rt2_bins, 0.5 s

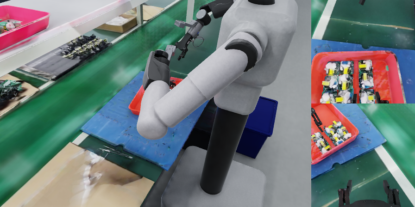R 393 -309 97, 35 60 -72, 86 -50 1, 69. L 319 -49 46, 8 -49 -87, -99 -17 0, 42. Camera -49 784 715, 36 -68 -64, -89 -46 0

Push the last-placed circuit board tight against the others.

0 128 128 128 128 128 128 0 112 124 137 123 125 143 255
